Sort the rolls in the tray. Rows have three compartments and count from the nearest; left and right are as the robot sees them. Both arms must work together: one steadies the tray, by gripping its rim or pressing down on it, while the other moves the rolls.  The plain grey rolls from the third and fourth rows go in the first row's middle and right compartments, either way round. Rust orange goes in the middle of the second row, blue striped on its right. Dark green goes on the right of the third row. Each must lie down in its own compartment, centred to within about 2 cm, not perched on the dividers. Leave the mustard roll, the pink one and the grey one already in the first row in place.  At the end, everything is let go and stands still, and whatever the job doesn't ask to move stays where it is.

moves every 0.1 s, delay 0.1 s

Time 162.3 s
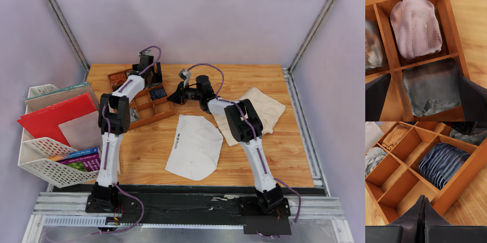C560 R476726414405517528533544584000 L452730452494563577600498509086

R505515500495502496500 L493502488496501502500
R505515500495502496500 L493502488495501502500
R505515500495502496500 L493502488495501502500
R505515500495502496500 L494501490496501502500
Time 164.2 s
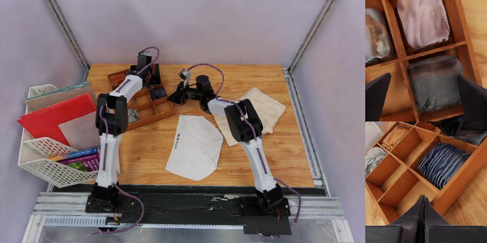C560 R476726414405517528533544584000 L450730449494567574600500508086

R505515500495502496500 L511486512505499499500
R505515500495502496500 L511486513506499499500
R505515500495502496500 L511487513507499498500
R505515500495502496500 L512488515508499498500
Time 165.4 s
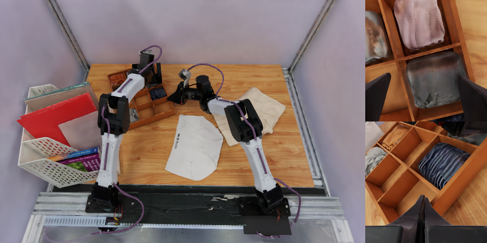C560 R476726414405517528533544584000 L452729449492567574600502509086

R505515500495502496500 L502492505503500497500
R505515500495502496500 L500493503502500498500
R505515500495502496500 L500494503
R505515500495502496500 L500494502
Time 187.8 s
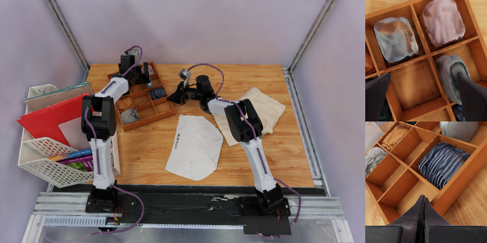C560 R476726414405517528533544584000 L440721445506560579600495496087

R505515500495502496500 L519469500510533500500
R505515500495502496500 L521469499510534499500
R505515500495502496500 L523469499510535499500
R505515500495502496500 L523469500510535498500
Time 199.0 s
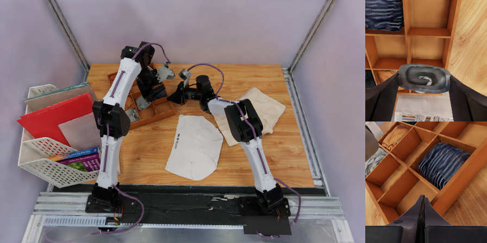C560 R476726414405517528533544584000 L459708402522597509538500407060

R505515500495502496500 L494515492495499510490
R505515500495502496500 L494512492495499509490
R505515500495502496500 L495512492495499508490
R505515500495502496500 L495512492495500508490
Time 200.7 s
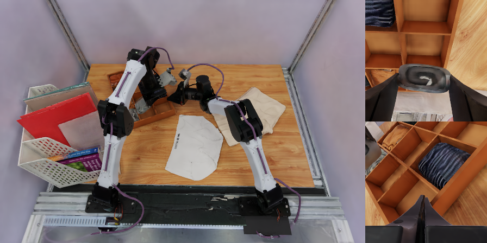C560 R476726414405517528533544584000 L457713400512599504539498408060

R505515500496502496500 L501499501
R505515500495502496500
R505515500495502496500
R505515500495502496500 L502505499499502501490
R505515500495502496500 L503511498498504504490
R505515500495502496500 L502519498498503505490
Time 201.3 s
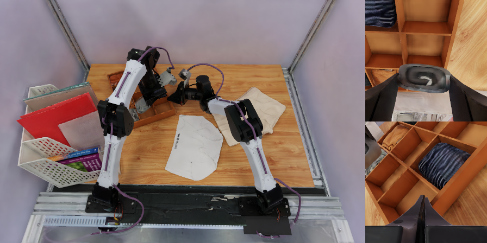C560 R476726414405517528533544584000 L457713400512599504538499408060

R505515500495502496500 L501526499498503506490
R505515500496502496500 L498531499498502505490
R505515500495502496500 L496528502
R505515500495502496500 L496519504
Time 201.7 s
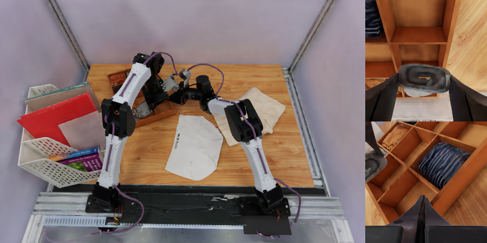C560 R476726414405517528533544584000 L458721398508600499536496407060

R505515500495502496500 L497512505503500500490
R505515500496502496500 L498505505504500499490
R504515500496502496500 L498504503504500499490
R503515499496502496500 L498505502503500499490
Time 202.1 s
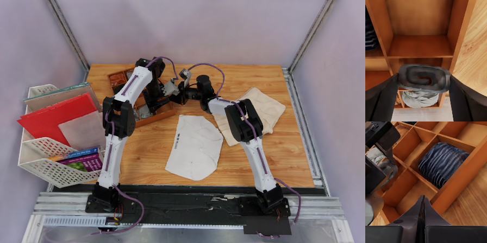C560 R477726414405516528532545583000 L458727399507600498536496407060

R503515499497502496500 L498503501
R502515499497502496500 L498503501
R502515499497502496500 L498506501
R502515499497502496500 L498508500
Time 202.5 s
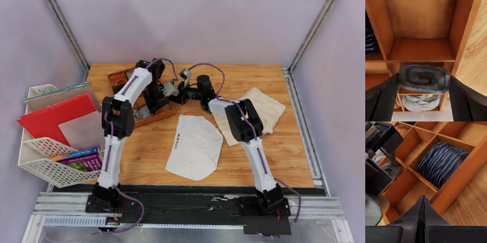C560 R477726414405516528533545583000 L458729399507600500536497407060

R502515499497502496500 L497507500
R502515499497502496500 L497505499
R501515499497502496500 L498504499
R501515499497502496500 L498503499
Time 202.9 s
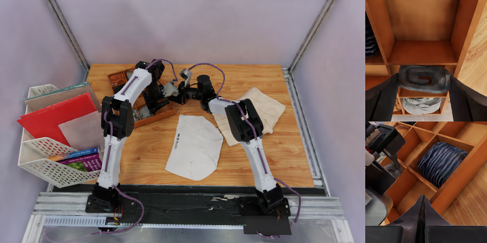C560 R477726414405516528533546583000 L458730400508600500536497407060

R501515499497502496500 L498503499
R501515499498502496500 L498503499
R501515499498502496500 L498502499
R501515498498502496500 L498501499
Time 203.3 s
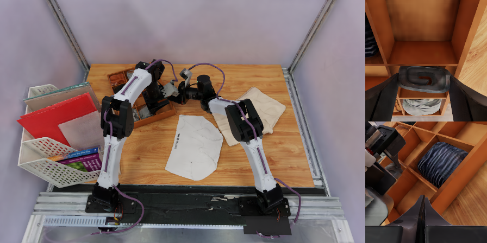C560 R477726414405516528533546583000 L458730400508600501536498407060

R501515499498502496500 L498501499
R501515499498502496500 L498500499
R501515499498502496500 L498500499
R501515499498502496500 L498500499
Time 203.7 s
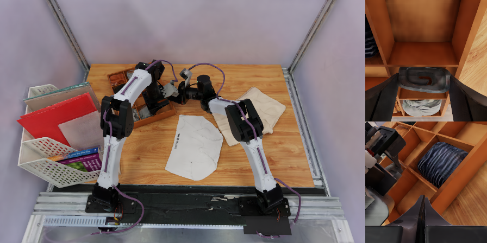C560 R477726414405516528533546583000 L458731400508600501536498407060

R501515499498502496500 L498500499
R501515498498502496500 L498500499
R501515499498502496500 L499500499
R501515499498502496500
R501515499498502496500 L499496499500501501514
R501515498497502496500 L499492500500501501511
R501515499498502496500 L500484500500501500509
R501515499498502496500 L501476500
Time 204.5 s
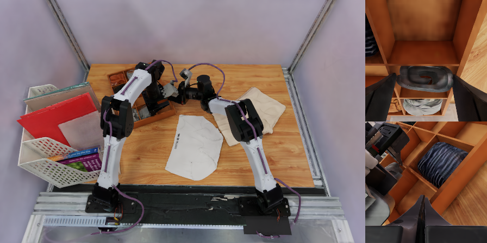C560 R477726414405516528533546583000 L457730400507600501536499407071

R501515499498502496500 L502464501
R501515499498502496500 L503458502501500497500
R501515499498502496500 L502461500500499497500
R501515498498502496500 L500469497498499497500
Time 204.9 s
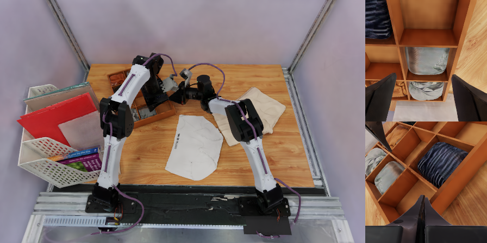C560 R477726414405516528533546583000 L458719401508600506536502407071

R501515499498502496500 L495486498498495497500
R501515499498502496500 L492498502499492496500
R501515499498502496500 L486505510501486495500
R501515499498502496500 L482503518506482493500
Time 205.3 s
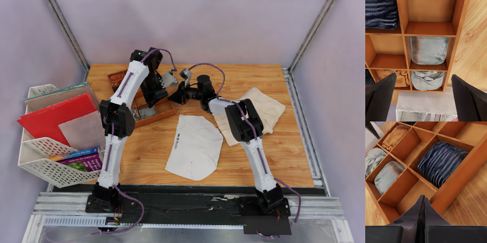C560 R477726414405516528533546583000 L457715401508600505537502407071

R501515499497502496500 L481496528511478491500
R501515499498502496500 L481493531513477491500
R501515499497502496500 L484484535516476490500
R501515499497502496500 L486481535518476490500
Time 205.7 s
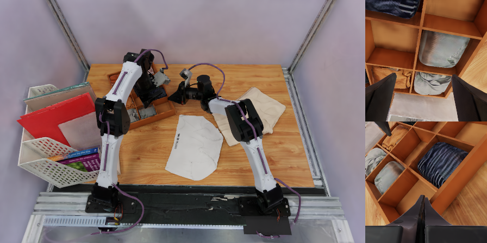C560 R477726414405516528533546583000 L449720406508599509553503415071

R501515499498502496500 L485481534517476490500
R501515498498502496500 L483480534517476490500
R501515498497502496500 L482480537518476490500
R501515498497502496500 L481481536518476491500
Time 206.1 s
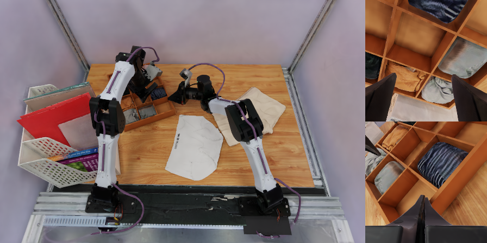C560 R477726414405516528533546583000 L444720414510597521570508429071

R501515499497502496500 L481480536518476491500
R501515499497502496500 L481478537519476492500
R501515499497502496500 L480476538519476492500
R501515498497502496500 L478476538519475492500
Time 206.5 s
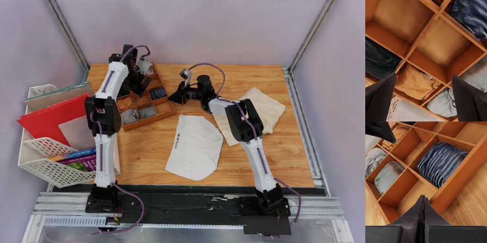C560 R477726414405516528533546583000 L438721421508594532583511445071

R501515499498502496500 L477476538519475492500
R501515499498502496500 L477477538519475492500
R501515499497502496500 L477480538519475493500
R501515499497502496500 L477481538519475493500
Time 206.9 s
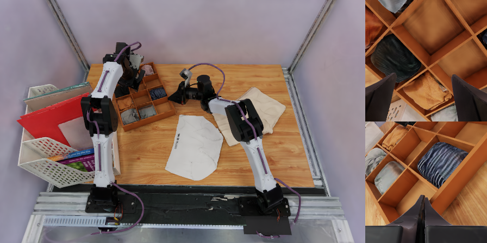C560 R477726414405516528533546583000 L431720429504590544593513466071

R501515499497502496500 L476483538518475493500
R501515498497502496500 L475485538518475493500
R501515499497502496500 L474487538518475493500
R501515499498502496500 L473489540518475493500
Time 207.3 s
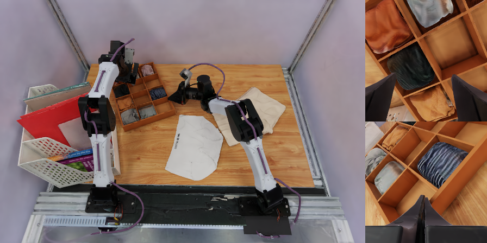C560 R477726414405516528533546583000 L425717436497584554599511487071

R501515499497502496500 L473492541517475493500
R501515499498502496500 L473493541517475493500
R501515499497502496500 L473489542518476493500
R501515499497502496500 L473485540519476493500
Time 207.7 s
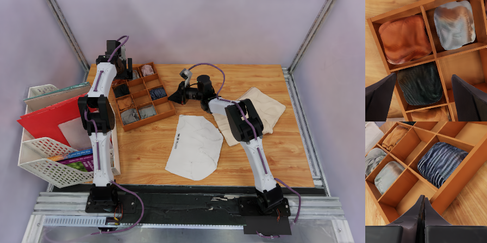C560 R477726414405516528533546583000 L419719443488580559599508509071

R501515499497502496500 L475482537518478494500
R501515499497502496500 L477484533517481495500
R501515499497502496500 L481491526513486496500
R501515499497502496500 L485498519509490497500
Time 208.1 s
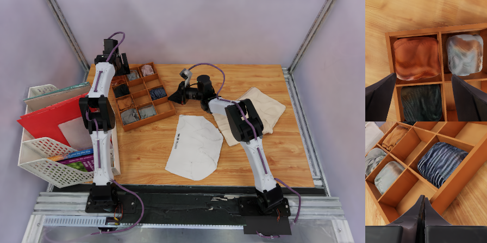C560 R477726414405516528533546583000 L413718450480575563596503527071

R501515498497502496500 L488498517508493498500
R501515499498502496500 L489498516507495498500
R501515499497502496500 L489496515507496499500
R501515499497502496500 L489496515507496499500
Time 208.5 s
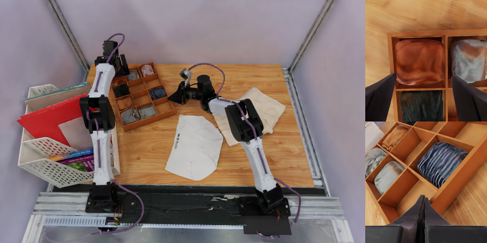C560 R477726414405516528533546583000 L411721450478575562595502531071

R501515499497502496500 L489497515507496499500
R501515498497502496500 L489498514507497499500
R501515499497502496500 L490500514507497499500
R501515499497502496500 L490501513506497499500
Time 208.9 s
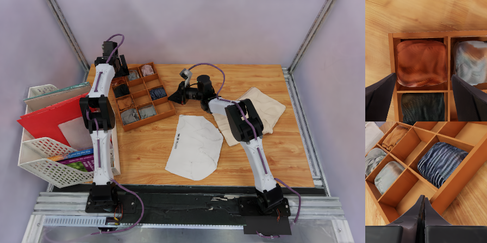C560 R477726414405516528533546583000 L411722451478575562595502532071

R501515499498502496500 L491501511505497499500
R501515499498502496500 L491499512505497499500
R501515499497502496500 L492499512505497499500
R501515499497502496500 L492498512505497499500
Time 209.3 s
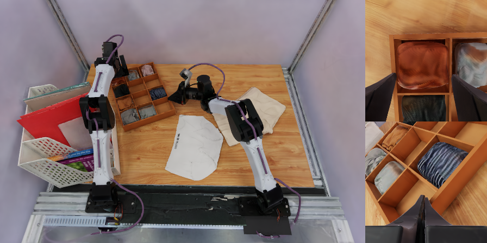C560 R477726414405516528533546583000 L410723451477575562595502532071

R501515499497502496500 L492496512506497499500
R501515499497502496500 L492492512507497499500
R501515499497502496500 L493491512507498499500
R501515499497502496500 L495491510506498499500
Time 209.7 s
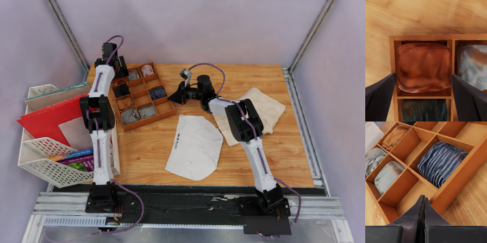C560 R477726414405516528533546583000 L409725451477575562594502533071

R501515499498502496500 L498494507504499499500
R501515499497502496500 L501496504
R501515499497502496500 L503499501
R501515499497502496500 L503502499
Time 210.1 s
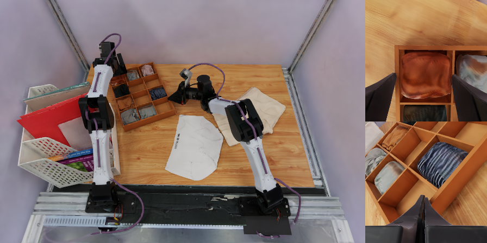C560 R477726414405516528533546583000 L407722454476572565594499535071

R501515499498502496500 L502502499
R501515499498502496500 L501502499
R501515499497502496500 L501502498
R501515499497502496500 L501502498
R501515499497502496500 L501501499
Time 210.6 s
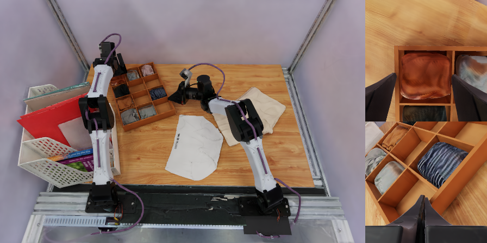C560 R477726414405516528533546583000 L407722454476572565594499535071

R501515499497502496500
R501515498497502496500
R501515499497502496500
R501515499497502496500
R501515499497502496500
R501515499498502496500 L501504498498501500493
R501515498497502496500 L503507497498501500493
R501515499497502496500 L503508498498500500495
R501515499497502496500 L502509498
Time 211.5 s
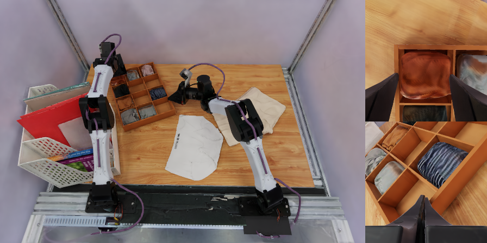C560 R477726414405516528533546583000 L407723454476572565594499535065

R501515499497502496500 L501511497497500500500
R501515499497502496500 L502513497497500499500
R501515499497502496500 L502515497496500499500
R501515499498502496500 L502514498497500499500
